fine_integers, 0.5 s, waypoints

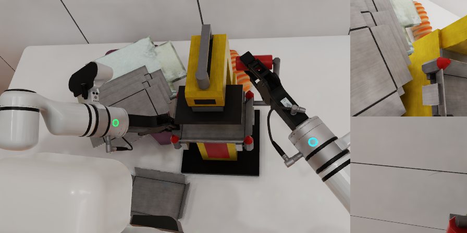R 382 -167 343, 78 61 16, 20 0 -98, 26. L 346 -1 179, 35 -52 -78, 0 -83 56, 9. Camera -1 -197 859, 46 24 -85, 12 -97 -21
38191,-16655,34300,-13510,5580,-8481,2583,34551,-118,17904,25162,1401,4477,860

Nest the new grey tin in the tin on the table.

37748,-17111,34387,-13577,5615,-8476,4182,34568,-235,18361,25303,1368,4507,0
